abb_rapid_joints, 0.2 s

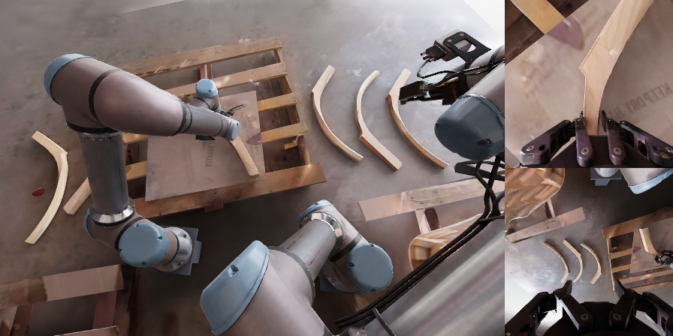R joints 44 -126 111 -95 -71 -42, 375 -380 632, 47 -2 -88, 1 100 -2, 87. L joints 68 -54 113 -149 -86 -85, 573 243 129, 4 6 -100, -90 44 -1, 36. Camera -15 -36 1079, 38 8 -92, 10 -99 -5
T_ROB_R: MoveAbsJ [43.7,-126.0,110.6,-95.2,-71.2,-41.9], vmax, fine, tool0;
T_ROB_R: g_MoveTo 87.2;
T_ROB_L: MoveAbsJ [68.5,-53.7,112.8,-149.5,-86.3,-84.9], vmax, fine, tool0;
T_ROB_L: g_MoveTo 35.9;

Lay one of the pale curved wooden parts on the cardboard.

T_ROB_L: MoveAbsJ [68.5,-53.3,112.8,-149.8,-86.3,-84.9], vmax, fine, tool0;
T_ROB_L: g_MoveTo 0.3;
